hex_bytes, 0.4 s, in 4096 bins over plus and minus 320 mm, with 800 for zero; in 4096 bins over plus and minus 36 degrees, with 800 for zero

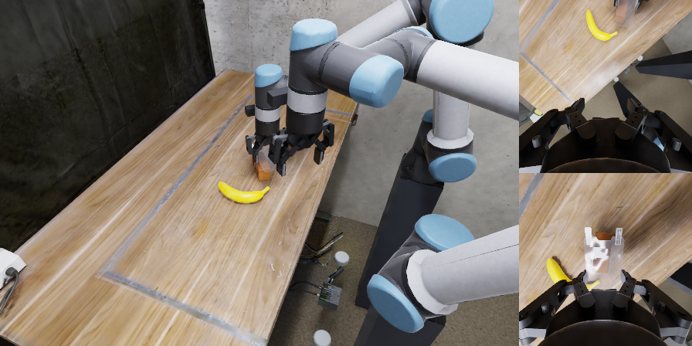R 24 696 888, 0 100 0, 93 0 36, 66. L 89 486 586, 0 100 0, 90 0 44, 85. Camera 790, 0 65 76, 100 0 0

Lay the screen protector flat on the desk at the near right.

A06A0187A800800800666800800800800800800001
